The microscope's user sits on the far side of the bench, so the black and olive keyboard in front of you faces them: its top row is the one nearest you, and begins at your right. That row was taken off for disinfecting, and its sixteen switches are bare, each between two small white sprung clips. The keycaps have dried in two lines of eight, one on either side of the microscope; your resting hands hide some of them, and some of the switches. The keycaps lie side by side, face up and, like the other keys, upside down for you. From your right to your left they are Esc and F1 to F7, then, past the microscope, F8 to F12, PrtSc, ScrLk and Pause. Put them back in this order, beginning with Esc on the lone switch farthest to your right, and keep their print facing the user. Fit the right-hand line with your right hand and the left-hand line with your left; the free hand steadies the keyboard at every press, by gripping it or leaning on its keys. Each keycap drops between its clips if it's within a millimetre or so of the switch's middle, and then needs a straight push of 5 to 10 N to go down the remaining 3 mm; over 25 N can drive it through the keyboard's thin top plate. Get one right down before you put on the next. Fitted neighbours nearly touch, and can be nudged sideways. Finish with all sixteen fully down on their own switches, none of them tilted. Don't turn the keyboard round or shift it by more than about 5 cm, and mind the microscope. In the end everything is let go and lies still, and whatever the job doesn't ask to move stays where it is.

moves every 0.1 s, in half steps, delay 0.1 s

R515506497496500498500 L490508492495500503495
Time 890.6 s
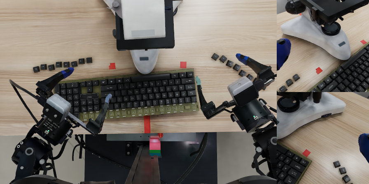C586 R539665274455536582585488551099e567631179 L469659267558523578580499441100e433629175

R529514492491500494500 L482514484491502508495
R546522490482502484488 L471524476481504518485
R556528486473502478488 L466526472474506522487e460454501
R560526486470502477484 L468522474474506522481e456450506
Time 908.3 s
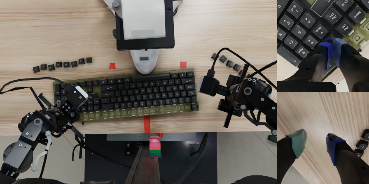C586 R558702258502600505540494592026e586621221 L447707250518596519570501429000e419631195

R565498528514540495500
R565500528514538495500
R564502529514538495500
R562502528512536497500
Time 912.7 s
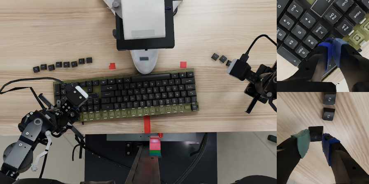C586 R573703266505599513549487586016e587619220 L447707250518596519570501429000e419631195

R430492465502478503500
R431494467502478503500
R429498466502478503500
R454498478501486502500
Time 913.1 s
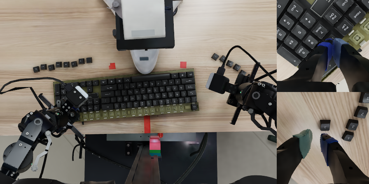C586 R558701261502599516533484593012e587619219 L447707250518596519570501429000e419631195

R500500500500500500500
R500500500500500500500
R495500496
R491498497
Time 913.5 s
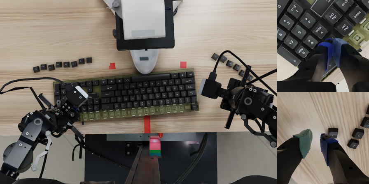C586 R556702259500599516532485594012e587620219 L447707250518596519570501429000e419631195

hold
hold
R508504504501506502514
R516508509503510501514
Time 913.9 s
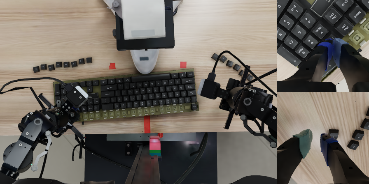C586 R555701259499599516532485594017e587620219 L447707250518596519570501429000e419631195

R525510512506522501509
R528510512507530503500
R531510513507532503500
R531510513507534503500
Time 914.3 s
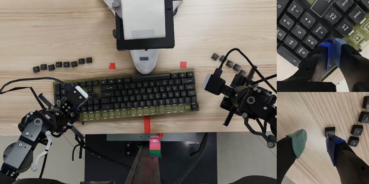C586 R559704262500598520547483586025e587620218 L447707250518596519570501429000e419631195

R530510511506528501500
R527508511506520501500
R521506510504514502500
R517504508503512501500
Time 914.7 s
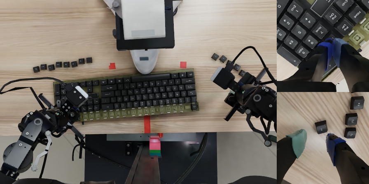C586 R563705263501597523560481578025e587620218 L447707250518596519570501429000e419631195

R512508504499502498500
R506514501497494499500
R501516502496488501500
R502510503496490501500
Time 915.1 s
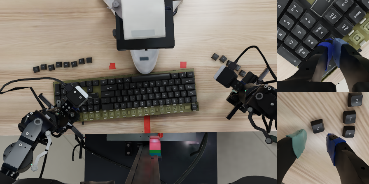C586 R564707264501598521558482579025e587621218 L447707250518596519570501429000e419631195

R503504501
R501502502
hold
hold
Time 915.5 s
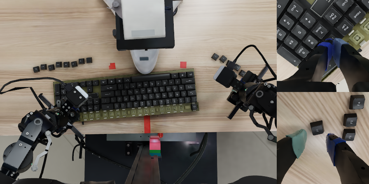C586 R565708264501598520557483581025e586622219 L447707250518596519570501429000e419631195

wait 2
R506510501496490498500
R508522502493482497500
R506524501493482497500
R503520501493484500500
R500512500496490501500
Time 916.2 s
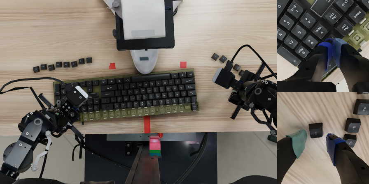C586 R565712264500599516547486587025e585624220 L447707250518596519570501429000e419631195

R503508501497496499500
R502504499
hold
R501500502500500500486
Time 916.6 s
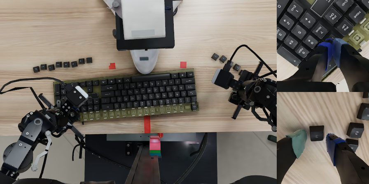C586 R566713264499599514544488589025e584625221 L447707250518596519570501429000e419631195

R501500502500500500486
R500500500502500499491
hold
hold
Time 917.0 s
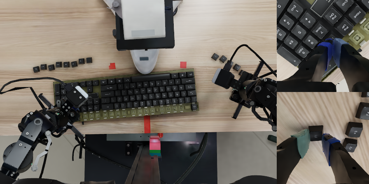C586 R566713264499599515544487589016e584624221 L447707250518596519570501429000e419631195

hold
R500484500500500500506
R500470500
R489452495501494502500
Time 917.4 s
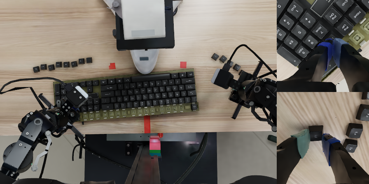C586 R565712264499599514543488589016e585624221 L447707250518596519570501429000e419631195

R476442492503488501500
R450454483505482504500
R435472479506480505500
R437484475505482504500
